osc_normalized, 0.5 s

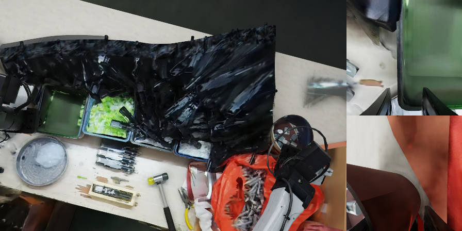R 527 -584 89, 44 -40 -81, -88 1 -48, 41. L 464 199 82, 19 -8 -98, 12 -99 11, 31. Camera 348 -131 890, 27 -8 -96, 19 -97 13

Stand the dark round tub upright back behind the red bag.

[-0.138, 0.207, 0.364, 0.025, 0.048, -0.007, 0.14, -0.183, 0.024, 0.374, 0.000, -0.006, -0.001, 0.34]
